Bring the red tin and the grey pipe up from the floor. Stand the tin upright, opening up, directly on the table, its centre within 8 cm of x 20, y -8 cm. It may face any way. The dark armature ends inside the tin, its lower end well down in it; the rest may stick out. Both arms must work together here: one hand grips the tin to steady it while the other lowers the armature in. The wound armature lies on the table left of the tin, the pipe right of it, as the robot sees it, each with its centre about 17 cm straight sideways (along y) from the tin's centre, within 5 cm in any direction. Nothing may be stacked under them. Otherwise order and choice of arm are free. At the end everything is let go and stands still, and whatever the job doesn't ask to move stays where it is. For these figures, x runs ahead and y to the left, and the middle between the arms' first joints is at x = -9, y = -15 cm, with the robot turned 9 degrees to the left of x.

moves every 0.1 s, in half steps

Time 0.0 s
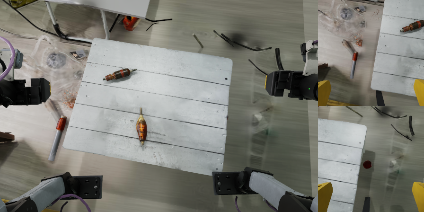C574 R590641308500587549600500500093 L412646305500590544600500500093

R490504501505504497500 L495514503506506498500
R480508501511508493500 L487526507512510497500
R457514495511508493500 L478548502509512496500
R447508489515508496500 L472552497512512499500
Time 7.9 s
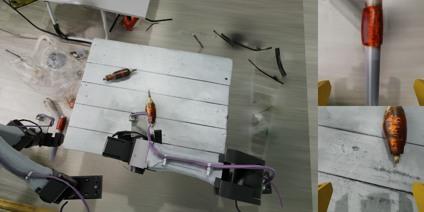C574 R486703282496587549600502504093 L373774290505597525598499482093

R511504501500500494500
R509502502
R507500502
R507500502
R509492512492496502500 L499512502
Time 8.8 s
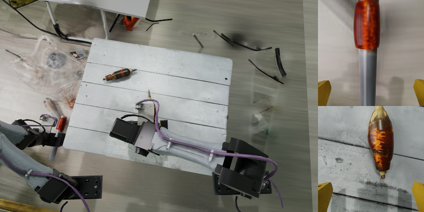C574 R493705291500591541600498504093 L375781290508597523598496483093

R501478545491486515500 L490528517504500507500
R496498547491486513500 L484528519504500509500
R490504540493488512500 L484526519504500509500
R487524545495492512500 L488528518504500509500
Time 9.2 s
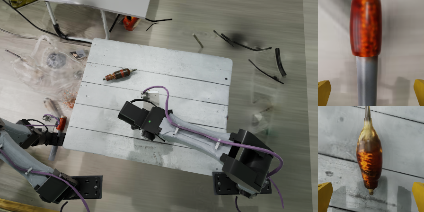C574 R497705298499593537600498507093 L376786292508597523598496483093

R482548540496492509500 L488528518504500507500
R476560533496492509500 L487530520504500509500
R477560531498494509500 L488528518504500507500
R472542528501494512500 L489522515504500507500
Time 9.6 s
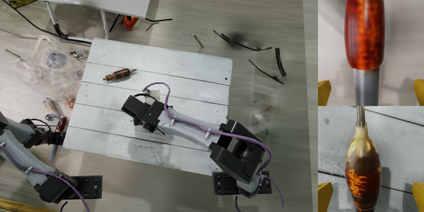C574 R498715303501594534600496509093 L376791293508597524598496483093

R469530525502494516500 L488520516502500508500
R470522518502496516500 L487518514502500508500
R473522513502496514500 L487520512502500508500
R475520509501498512482 L487518507502500508482
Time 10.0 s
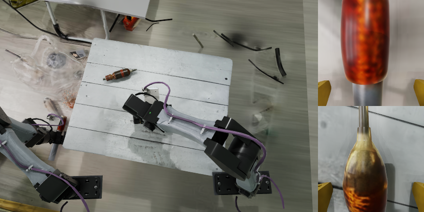C574 R496718305498594534600498510089 L376794294508597524598496482089

R477520506501498512482 L489518505502500508482
R488508511508500506471 L489506505502500508461
R501496518514504498480 L492496502502502506470
R500496515512504499460 L498496499501502504460
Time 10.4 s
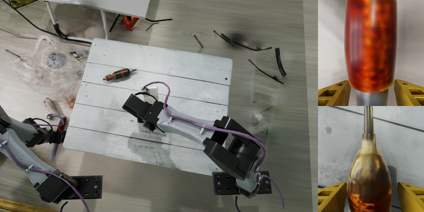C574 R496718306497593537600499510050 L375795295507597525598498482041

R499496513510502499460 L499496498501502504460
R496498509507502502460 L499496498501502504465
R496498507506502500460 L499496498501502504472
R496498507506502500460 L499496498501502504472
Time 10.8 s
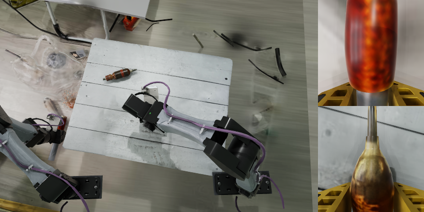C574 R496718306498592538600499509041 L375795295507597525598498482029

R496498507507502502460 L499496498501502504472
R498468507506502500490 L506484482496504501490
R498438507506502500490 L511470464493506496490
R496428507507502502490 L513466462490506494490
R478402504506498509490 L501454473493506496490
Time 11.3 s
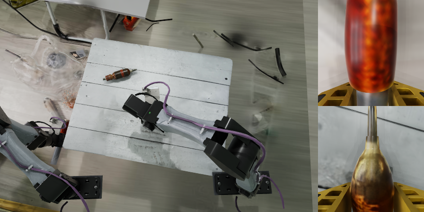C574 R499718305503594535599494509041 L380794289511597520598493481029

R454376506511494518490 L481444491
R434354507513492527490 L473436499
R436366508514492529490 L470448506503502505490
R443378505514492529490 L480460501
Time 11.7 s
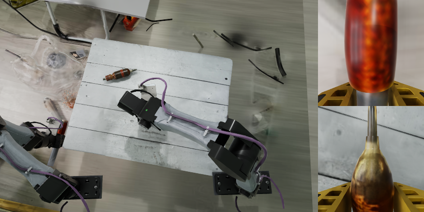C574 R495710305500594535599496511041 L379789289511597521598493481029

R431388497510488524490 L487460497
R412388494510482522490 L490450494
R386384493510476522490 L489438497
R400410495509480520490 L482446503
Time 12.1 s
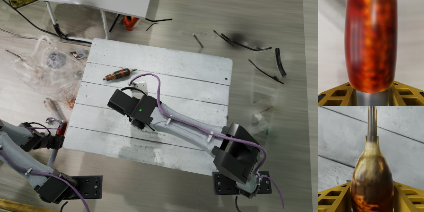C574 R485699304493593537598500519041 L380784287512597520598492481029

R407446491505478513490 L488440509506502500490
R413466490504478509490 L497434511509502494490
R399466491504476509490 L507422513510502491490
R412456494506480515490 L504436515510502491490
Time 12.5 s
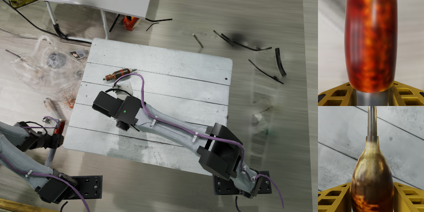C574 R474701302492594534596498528041 L381777287513597522598491480029

R405448494507478519490 L511432518510502491490
R403448494507478519490 L519426518510500489490
R397450500508478521490 L523422519508498490490
R393468501508478521490 L523410517506496490490
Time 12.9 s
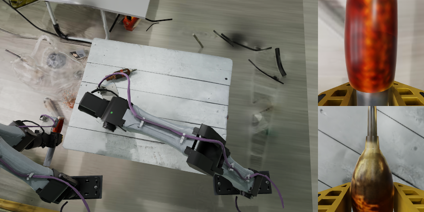C574 R463700302486593534593500537041 L383768289516595526597489480029

R401484501506478517490 L527404516501494489490
R406488527508484523490 L528398511502494491490
R412484550512492530490 L527396507500494492490
R433468544512496530490 L523424502500496492490
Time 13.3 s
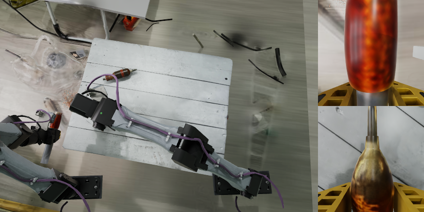C574 R454709303484593532590500544041 L385755291517595527597488480029

R437454550515498533490 L526426497497496490490
R433440559516500539490 L532422496495496489490
R427440554517500541490 L538406496496496491490
R429448545516500537490 L540398502498496492490
